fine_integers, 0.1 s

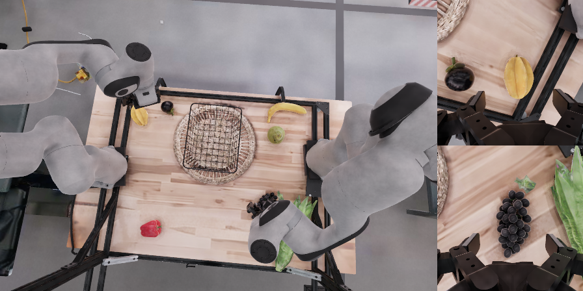R -212 -176 122, 23 -20 -95, -64 -77 1, 85. L 236 298 167, -10 26 -96, -34 90 28, 85. Camera -143 2 1130, 20 -1 -98, -4 -100 0
-21157,-17645,12192,28181,-10189,4444,8487,23574,29814,16748,5563,-30071,-4290,8492

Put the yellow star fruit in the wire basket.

-21363,-17392,11886,28162,-10336,4412,8487,23988,31117,14240,5475,-29988,-4586,8491
